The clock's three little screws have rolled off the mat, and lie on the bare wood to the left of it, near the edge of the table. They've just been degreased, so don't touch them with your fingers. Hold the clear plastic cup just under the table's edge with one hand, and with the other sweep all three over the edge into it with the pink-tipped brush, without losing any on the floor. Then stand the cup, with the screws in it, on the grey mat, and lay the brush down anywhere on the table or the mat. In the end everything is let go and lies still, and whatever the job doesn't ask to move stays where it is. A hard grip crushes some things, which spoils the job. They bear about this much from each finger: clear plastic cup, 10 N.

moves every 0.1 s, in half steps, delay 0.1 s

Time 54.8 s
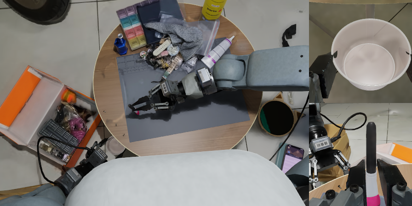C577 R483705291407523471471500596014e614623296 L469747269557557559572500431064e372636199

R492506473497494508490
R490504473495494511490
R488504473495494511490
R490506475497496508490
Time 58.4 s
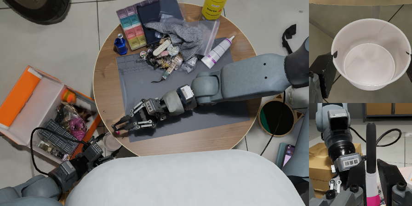C577 R470706277408507462462499593014e600634304 L466747272561557555567500426064e371634202

R504500516e511506492 L489500510
R504502516 L489500510500504500500
R504506514 L489500510
R504508514 L486498514502504500500
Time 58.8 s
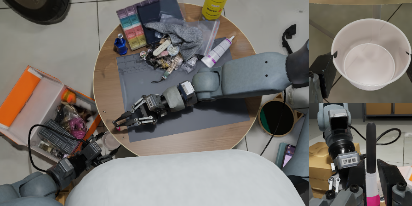C577 R470706279408507462462499592014e601634303 L465748273562557554565500424064e370634203

R502506512 L489498510
R501504510 L488500512500504502500
R501504510 L491500509
R501504510 L487502510
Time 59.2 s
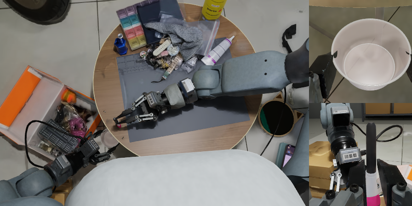C577 R471707282408507462462499593014e600635303 L464747275564556552563500422064e370633204

R501504510 L487504508500504500500
R501504510e505508495 L487502508
R501504510e505510493 L486500512502502502500
R504504512 L491500509500504502500
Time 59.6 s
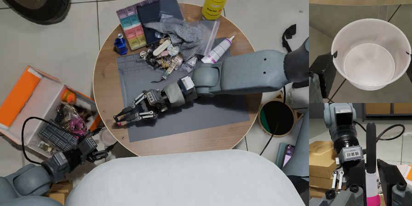C577 R471707283408507462462499592014e600635303 L463747276565557551562500421064e370633204

R504506512 L491500509
R504506512 L487502510500502502500
R503504508 L489504506
L491502505
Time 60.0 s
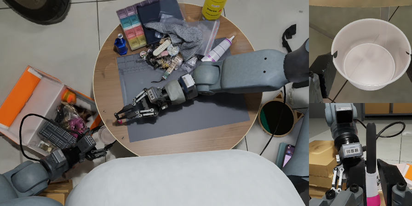C577 R471708285408507462462499593014e600636303 L462747278566557549560500420064e370632205

L494502503
L494502501
L494502501
L496500501
hold
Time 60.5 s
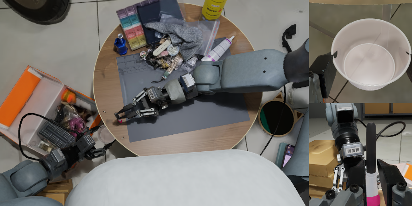C577 R471708285408507462462499593014e600636303 L461747278566557549560500420064e370632205

hold
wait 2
R500510500
R500520498
R497518496
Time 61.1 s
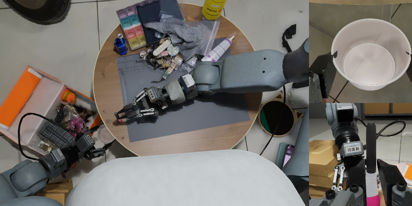C577 R471709285408507462462499593014e600637303 L461747278566557549560500420064e370632205

R495510497
R489506491
R484504486
R481504480
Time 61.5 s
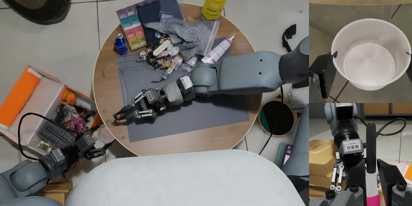C577 R469710284407507463463499593014e598639303 L461747278566557549560501420064e370632205

R481504480
R481504480
R481504480
R481504480
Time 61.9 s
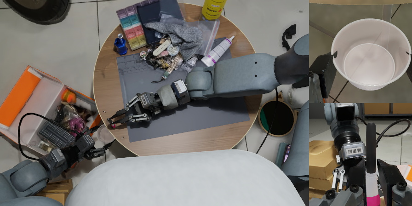C577 R465710281407507463463499593014e596640304 L461747278566557549560500420064e370632205

R481504480
R483504480
R483504478
R490492483
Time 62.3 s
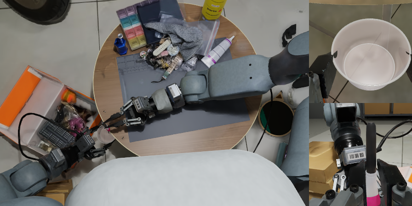C577 R461710278407507463463499593014e594640305 L461747278566557549560500420064e370632205

R499480490
R502472498
R500484502
R502492514500504500490 L495500507500504500500
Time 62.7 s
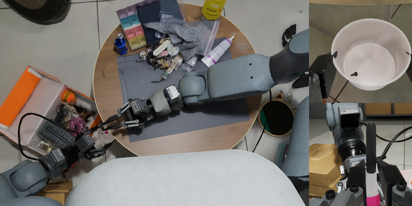C577 R460707276408507462462499592014e594638305 L461747278566557549560500420064e369632205

R504498528500508498490 L490500516500508500500
R507498533500510498490 L485502524502508500500
R504498532500510500490 L483500525502506500500
R504498530500510500490 L487500522502506500500
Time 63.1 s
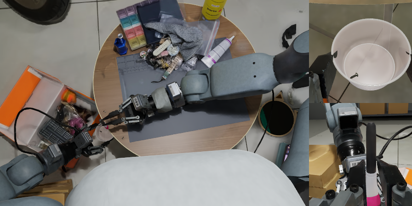C577 R461706281406507467467500594014e595638305 L460747280568557546556500417064e369632206

R504498530500510500490 L489500520502508500500
R506500525500510500490 L491500519502506500500
R505498522500508500490e502490502 L491498519500504500500
R504498518500506500490e500490502 L492498515500504500500
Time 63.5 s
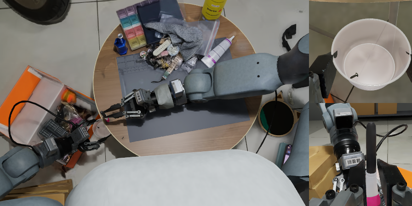C577 R461706287404507473473500596014e597637304 L458747283571557543552500414064e370633207

R504502516 L490502517502506500500
R502504514500504500490 L490504516
R502506516502506500490 L490500517502504500500
R502506512 L494498515500506500500
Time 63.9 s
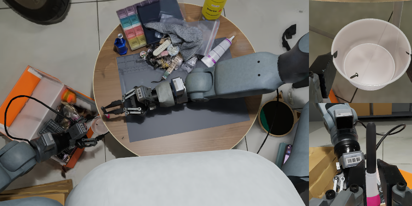C577 R462706290403507476476500597014e597636304 L456748285572557540549500413064e370634207

R503504510500504500490 L494498517
R501504510 L494500515500502502500
R501504510500504500490 L495502511500504500500
R501502510 L495502511
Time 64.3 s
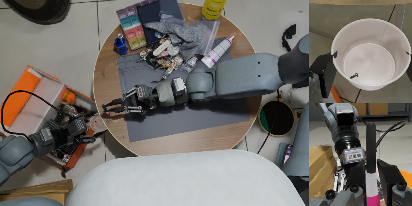C577 R462707292403507479479499598014e598637304 L455747288573557538546500411064e370635208

R501502508500504500490 L494502513502502500500
R501502510 L496498513502504500500
R503504510 L496498513
R501502510500504500490 L496500513500504500500
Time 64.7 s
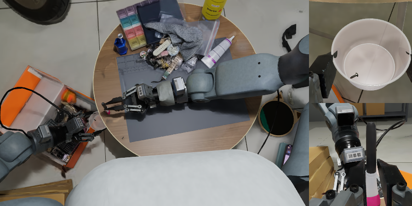C577 R462707293402507481481499598014e598637304 L454747289574557536544500410064e370637208

R501504510 L497500510
R503504506 L494500513502504500500
R501504510500502498490 L493502511
R501502508 L495500509
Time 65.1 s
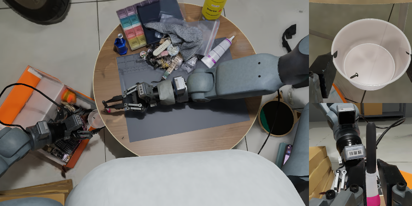C577 R462708295402507482482500598014e598638303 L453747291575557534541500409064e371638208

R501500504 L499500506
hold
hold
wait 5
R500510500
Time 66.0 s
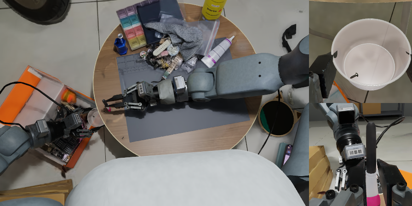C577 R462708295402507483483500599014e598638303 L453747292575556534541500409064e371639209

R498518498
R495518497
R493510495
R487504492
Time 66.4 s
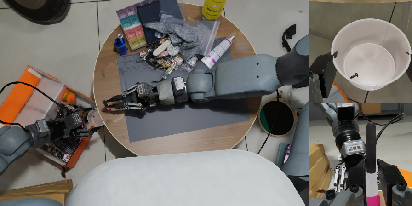C577 R462710296402507483483500599014e597639304 L453747292575556534541500409064e371639209

R480504487
R475504483
R475504481
R477504483
